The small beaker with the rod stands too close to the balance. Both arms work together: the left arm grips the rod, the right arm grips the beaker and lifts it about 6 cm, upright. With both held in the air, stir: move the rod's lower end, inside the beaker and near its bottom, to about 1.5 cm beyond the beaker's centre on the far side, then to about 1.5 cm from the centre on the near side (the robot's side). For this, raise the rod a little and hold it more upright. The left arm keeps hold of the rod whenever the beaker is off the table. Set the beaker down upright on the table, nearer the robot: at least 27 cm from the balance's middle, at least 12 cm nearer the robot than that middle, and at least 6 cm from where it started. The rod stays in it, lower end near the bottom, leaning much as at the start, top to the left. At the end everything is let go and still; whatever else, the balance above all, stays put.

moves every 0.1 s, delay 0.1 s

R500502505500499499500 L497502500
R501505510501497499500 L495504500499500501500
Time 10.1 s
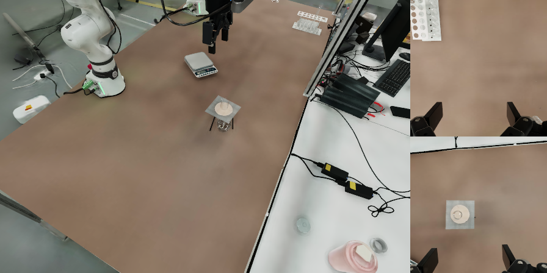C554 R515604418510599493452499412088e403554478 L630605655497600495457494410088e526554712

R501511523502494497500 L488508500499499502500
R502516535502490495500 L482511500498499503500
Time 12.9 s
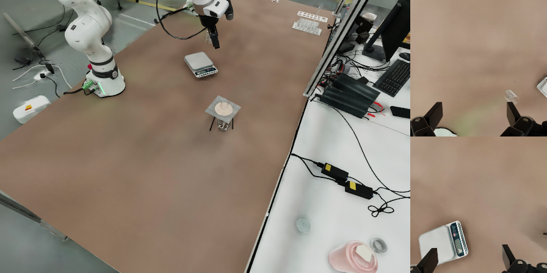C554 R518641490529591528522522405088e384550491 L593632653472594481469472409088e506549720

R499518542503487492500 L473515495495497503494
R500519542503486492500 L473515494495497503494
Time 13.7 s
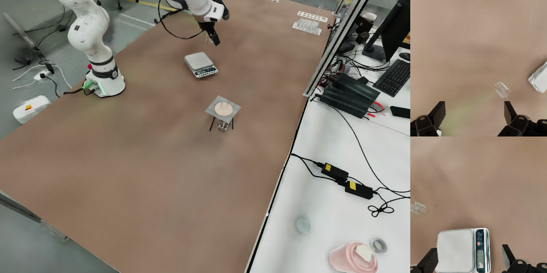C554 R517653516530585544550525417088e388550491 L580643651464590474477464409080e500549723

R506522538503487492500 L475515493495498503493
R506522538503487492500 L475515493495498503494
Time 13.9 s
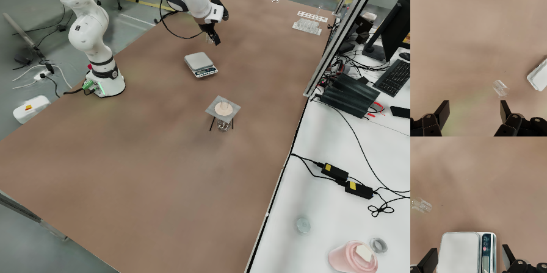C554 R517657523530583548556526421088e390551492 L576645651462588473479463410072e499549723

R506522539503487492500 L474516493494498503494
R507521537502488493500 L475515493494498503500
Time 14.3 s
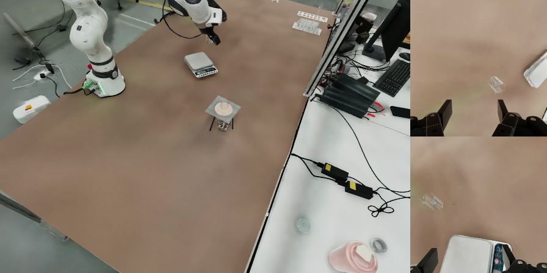C554 R516664534527579554567525430088e396552493 L569651649459586469483459410065e497549724

R512519539503487492500 L476515492495499503495
R513520540504487492500 L476515492495499503494
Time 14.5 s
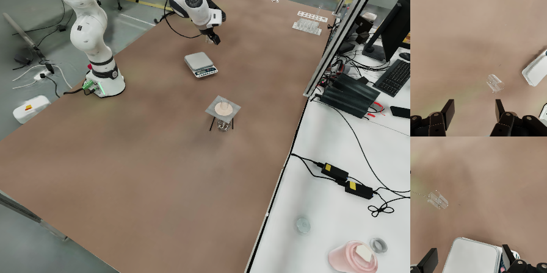C554 R515667540525578558573524436088e399552494 L566653648457584467485457411060e497549724

R514521541504487492500 L475516491495499503494
R514519538504488492500 L477514491495498503494
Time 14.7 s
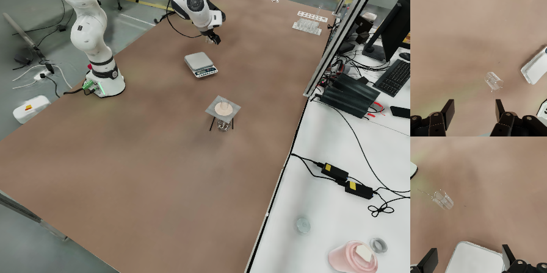C554 R515670546523576561577523441088e403553494 L563656648455582466486456411056e496549724

R513520540504487492500 L476515491494498503500
R513521542504487492500 L476516491494498503500
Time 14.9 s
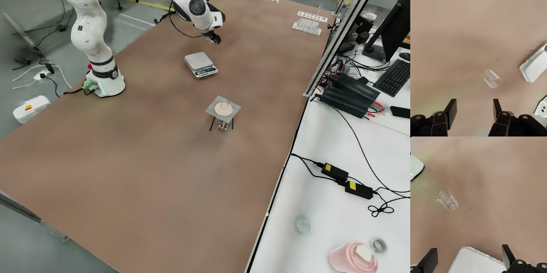C554 R515673552521574564582522447088e407555495 L559658647453581464488454412053e496549724

R512519539504488492500 L477515491495498502500
R512520541504487492500 L476516491495498502492
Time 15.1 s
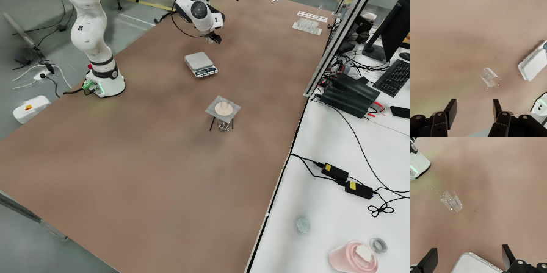C554 R516676557519572566586520453088e411556496 L556661646451579462491452413053e496549725

R512521542504486492500 L475516490495498503492
R512518539504487493500 L478515491495499502494
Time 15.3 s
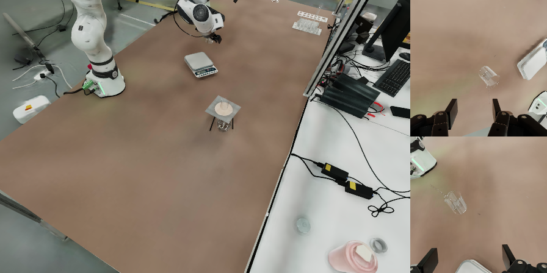C554 R515679563517571568589518459088e415558497 L553663645450577461493451413048e496549725

R512519542505487493500 L477516491495499503500
R511520544506486492500 L477518490495498503500
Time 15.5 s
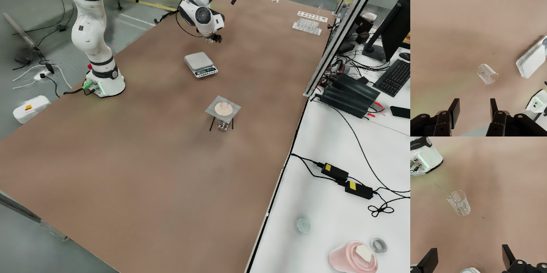C554 R516683568514570570592516465088e419561498 L549666644449575459494449414045e496549725

R511518540506487493500 L479516490495498503500
R510519542506486493500 L478519489496498503500
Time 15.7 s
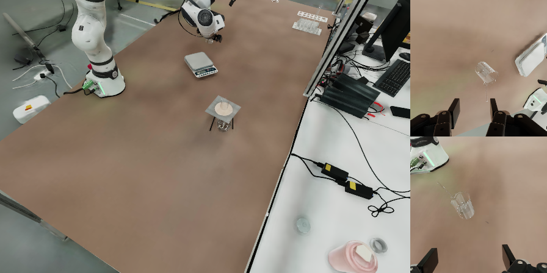C554 R516686574511568572595514472088e424563499 L546668643447573457497448415045e496549725

R510519544507486493500 L477520488496498503500
R510516540507487493500 L480519488496499503500
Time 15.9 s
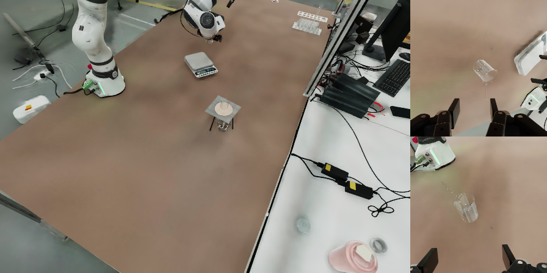C554 R516689579508567574597512478088e428566501 L543670642447572455499446416045e496549724

R510517540506487493500 L480520488496499503500
R510517538506487494500 L481519489496499503500
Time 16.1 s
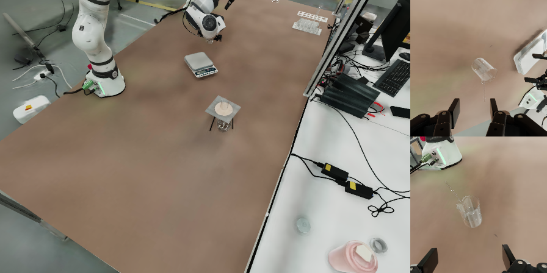C554 R516692584505565576598510485088e432569502 L540672641445570454501445416045e497549724

R510515536506487494500 L482518489496499503500
R509512528505490495500 L486515491497499502500
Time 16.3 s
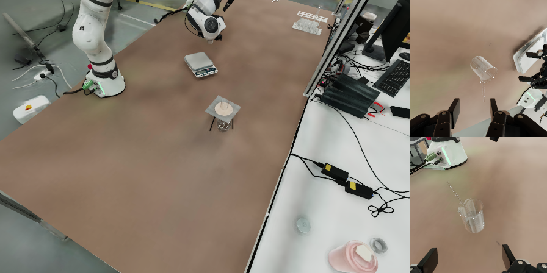C554 R516694589503563578599507491088e435573503 L537675640444568452502444417045e498549723

R508510524504491496500 L489513492497499502500
R507508520503492496500 L491511492497499501500
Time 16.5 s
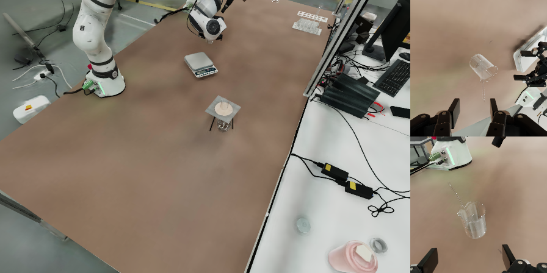C554 R516697593500562579600506495088e438576504 L535677639443566451504443418045e499549722

R507506519503492496500 L492510492
R506505517503493496500 L492510492498500500500
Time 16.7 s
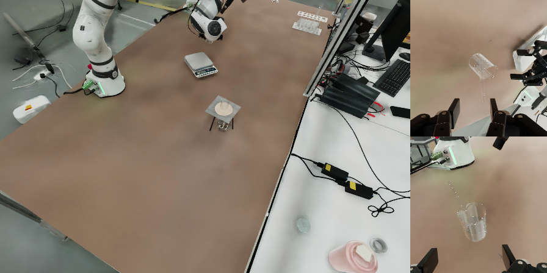C554 R516698596499561579600505498088e439578505 L534678639443565450505443418045e500549722

R505504516503493497500 L493509493498500500500
R505504513502494497500 L494508493
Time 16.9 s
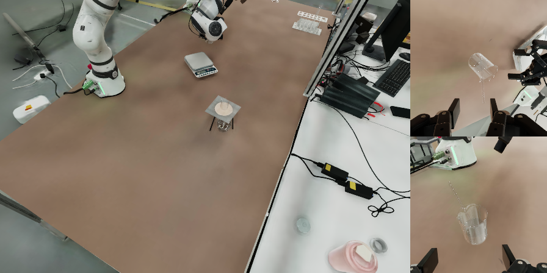C554 R517699598498560580600503501088e441579505 L533679638443565450506442419045e501549721

R505503512502494497500 L494508494498500500500
R505503512502494497500 L494508494
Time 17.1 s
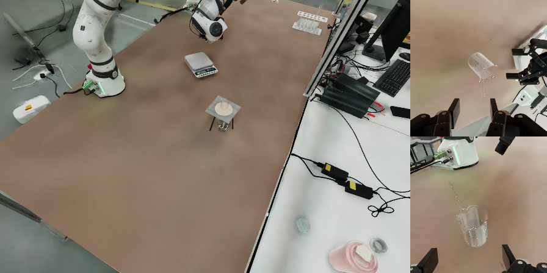C554 R517700599496560580600503502088e442580506 L532679638442564450506442419045e501549721

R504502512502494498500 L494507494498500500500
R504501510502496498500 L496506494
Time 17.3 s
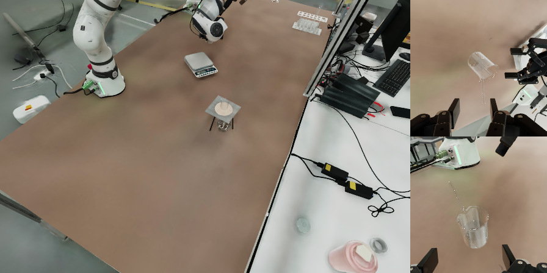C554 R517701600495560580600502504088e442581506 L531680637442564449507442419045e502549721

R504500507502497498500 L497505495
R504499505502497498500 L498504495
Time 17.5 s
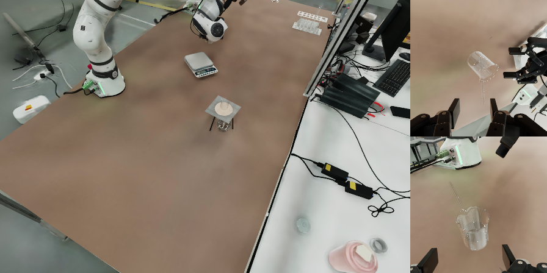C554 R517701601495559580600502505088e443582506 L530680637442563449507442419045e502549720

R504498504501497499500 L499504496
R504498504 L499503496
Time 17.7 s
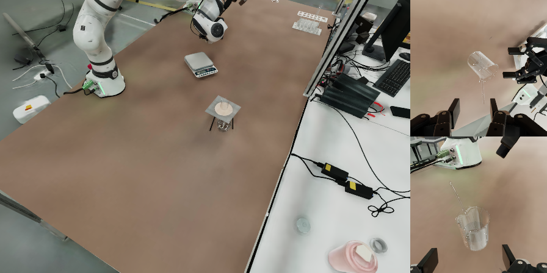C554 R517701601495559580600501506088e443583506 L530681637442563449507441419045e502549720

R504498504 L499503497
R503499503 L499502498
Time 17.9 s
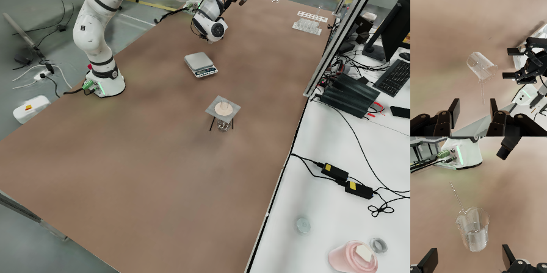C554 R517701602494559580600501507088e443583506 L530681637442563449507441420045e503549720

R502500502
hold
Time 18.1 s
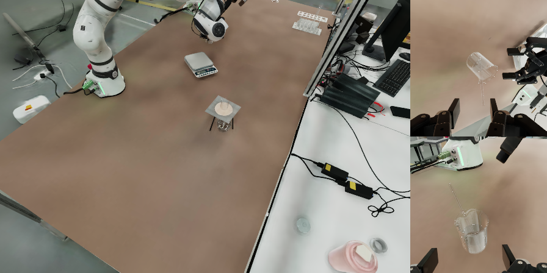C554 R518701602494559581600500508088e444583506 L530681636442563449506441420045e503549720

hold
hold
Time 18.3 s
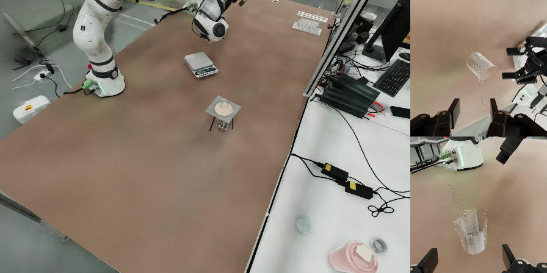C554 R518701603493558581600500508088e444584507 L530681636442563449506441420045e503549719

hold
hold
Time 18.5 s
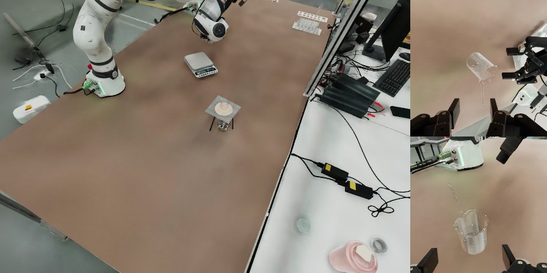C554 R518701602493558581600500508088e444584507 L530681636442563449506441420045e503549719

R500500500 L497498499500500499500
R499499502 L494496498501500498500
R499502507 L484492494503500493500
R499504512 L476488492505500490500
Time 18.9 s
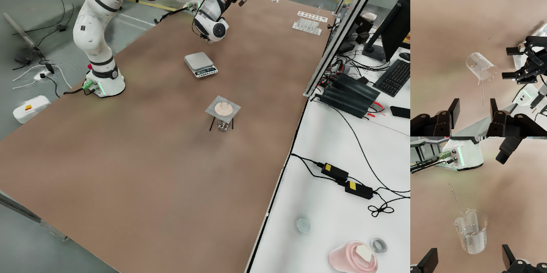C554 R518701603493559581600500508088e444584507 L529682636442564449505441420045e502549720

R499508515 L467489488508499486500
R500511518 L462491487509498484500
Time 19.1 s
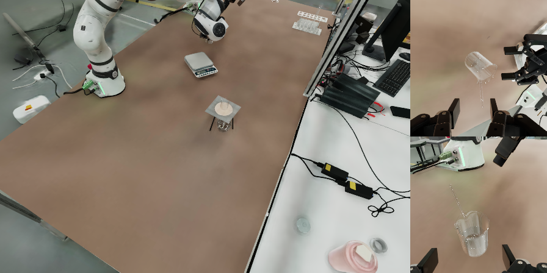C554 R517701604492558581600500509088e444584507 L526681633445567451502442418045e499549721

R502514518 L464501487509497483500
R504515518 L467511487509497483500
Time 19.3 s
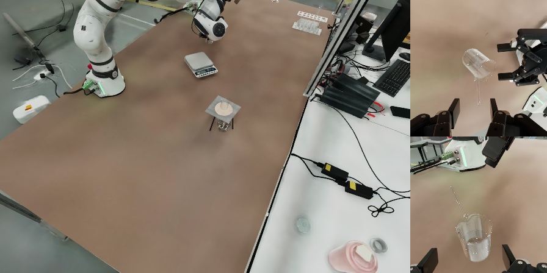C554 R516702607491558581599501510088e445585509 L520681630450574454497446416045e492550724

R505515517499503499500 L475519488507497487500
R506514516499504499500 L481523489505497492500
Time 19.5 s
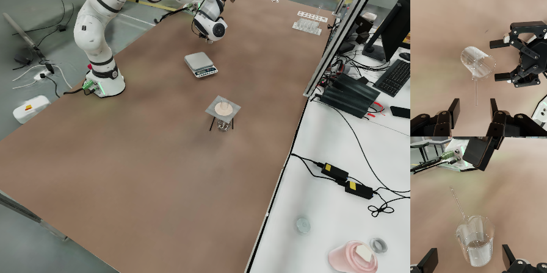C554 R516704609490558581599501511088e445587510 L515683628457580457492449414045e487550726

R506512514499504499500 L488522490503497497500
R506509512500504499500 L492521490502497499500
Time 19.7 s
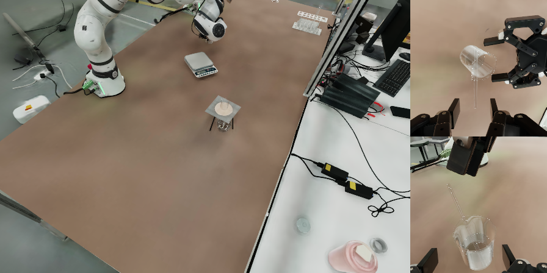C554 R515706611490558581599501511088e446589511 L512685626462582458490451413045e487550725

R506507511500504499500 L494519490
R507505509500504499500 L495516488
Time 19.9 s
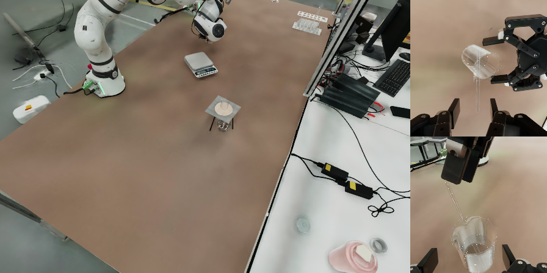C554 R515707613490558581599501511088e447590512 L510689626463583459491452412045e488550723

R507504508500504499500 L495512487
R506504508500504499500 L496510487
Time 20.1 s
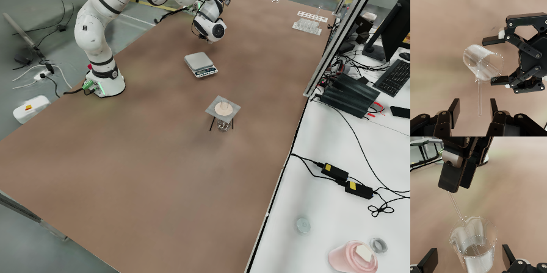C554 R515708613490558581599501511088e447591512 L509691625463583459492453412045e491550721

R506504507500504499500 L497508488
R505504507500504499500 L498507489
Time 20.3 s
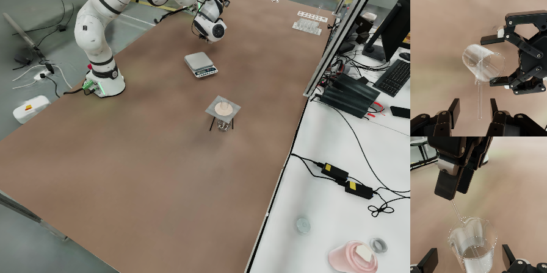C554 R515708614490558581599501511088e447591513 L509693625463583459492453412045e492550718

R505503506500504499500 L498507489
R505502505500504499500 L498505489
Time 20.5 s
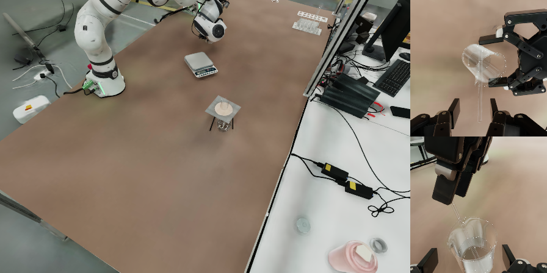C554 R515709615490558581599501511088e447592513 L508694624463583459492453412045e494550717

R506502504500504499500 L499503490
R506501504500504499500 L500501491
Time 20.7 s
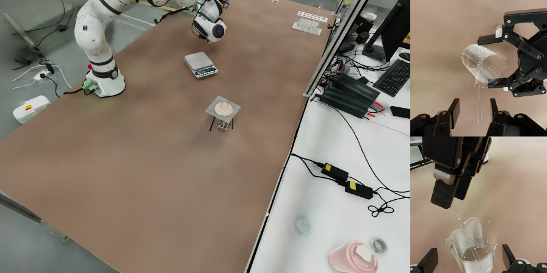C554 R515709615491558581599501511088e447592513 L508695624463583459492453412045e495550715

R504501503500504500500 L501499492
R503500502 L501499493
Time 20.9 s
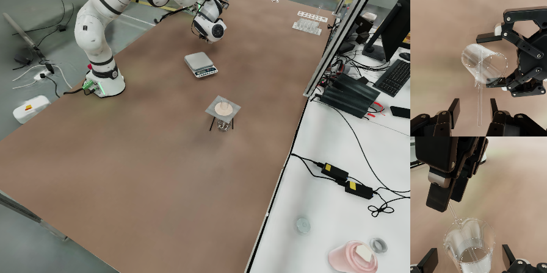C554 R516709615492559581600500509088e448592513 L508695623463583459492453412045e495550715

R502500501500501500460 L501499493500500500460
R501500500500500500460 L500500495500500501460
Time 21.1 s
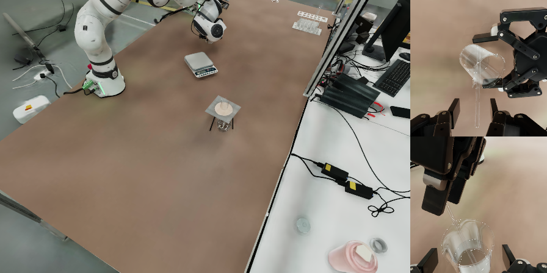C554 R516709616493559581600500508087e448593514 L508695622463583459492453412044e496550714

R501500500500500500460 L500501498500500501460
R500500500500500500460 L500501500500500500468
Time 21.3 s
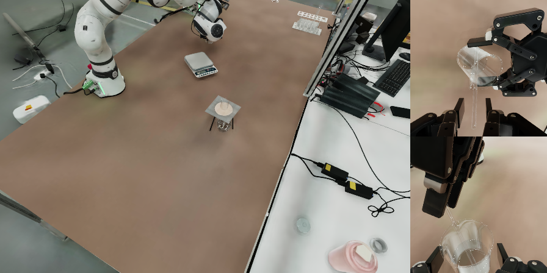C554 R517709616494559581600500508072e448593514 L508695621463583459492453412028e496550714

R500500500500500500460 L501501501500500500477
R499500500500500500460 L501500501500500500486
